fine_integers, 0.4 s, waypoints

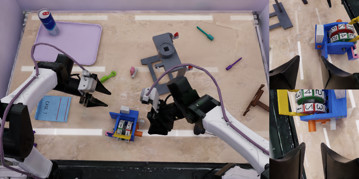R 179 -49 111, -10 76 -64, 90 -21 -38, 31. L 280 115 119, -14 -94 -30, -99 15 1, 41. Camera 1 -10 907, 37 3 -93, 2 -100 -2
17885,-4864,11117,-19250,-12848,-4761,3128,28014,11498,11913,13040,-15016,9524,4055

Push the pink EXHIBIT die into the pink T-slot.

19137,-13359,14993,-22829,-10027,-7014,3210,31751,9638,10721,18005,-16573,5474,4080
